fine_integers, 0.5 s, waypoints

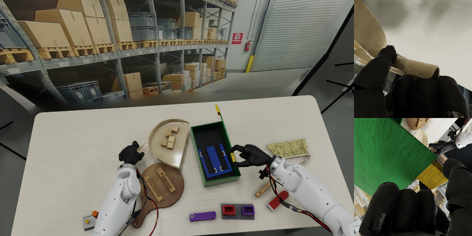R 470 -197 257, -14 98 -13, -99 -14 0, 37, tips 8 -111 206, 13 -161 199, -3 -123 128, 10 -123 116, 29 -121 107. L 589 204 125, 49 -66 -57, 77 63 -7, 19, tips 4 131 217, -2 156 202, -14 122 126, 0 125 114, 14 123 106. Camera 61 51 1369, 49 -2 -87, -7 -100 -1
47025,-19697,25695,-14170,12263,12435,3748,805,-11134,20586,1266,-16077,19918,-328,-12299,12779,985,-12314,11628,2930,-12088,10718,58923,20362,12494,9261,20388,-5682,1864,403,13073,21738,-206,15620,20152,-1392,12240,12574,-30,12500,11425,1416,12323,10560

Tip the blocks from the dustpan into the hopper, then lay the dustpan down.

47016,-19697,25689,-14175,12260,12436,0,763,-11170,20588,1258,-16094,19926,-328,-12299,12779,984,-12314,11628,2930,-12088,10719,59311,13292,14741,10984,19829,-6295,0,361,13048,21757,-213,15635,20159,-1393,12241,12572,-30,12500,11425,1416,12323,10559
